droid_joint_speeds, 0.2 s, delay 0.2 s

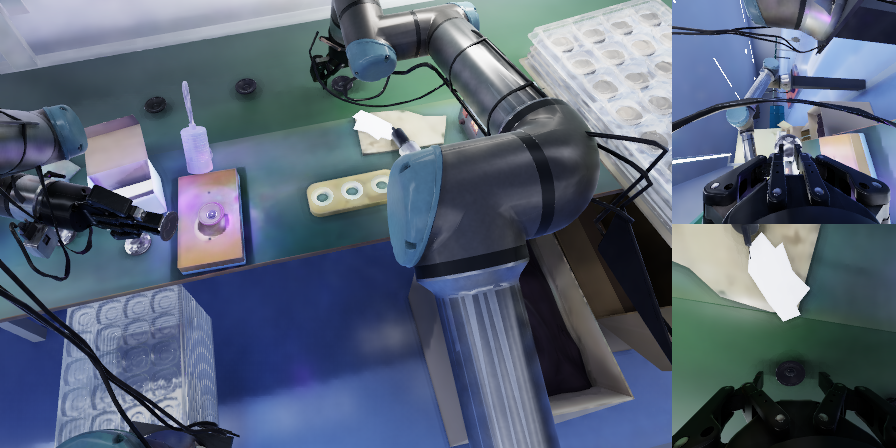R joints 110 -25 39 -121 -88 -8, 834 150 28, 26 14 -96, -47 88 0, 87. L joints 118 -63 109 -59 -149 78, 359 389 140, -4 -99 -13, 0 13 -99, 20. Camera 40 29 751, 49 10 -86, 13 -99 -4

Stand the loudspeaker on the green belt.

[0.00, -0.03, -0.03, 0.06, 0.00, 0.00, 0.00, 0.00, 0.00, 0.00, 0.00, 0.00, 0.00, 1.00]
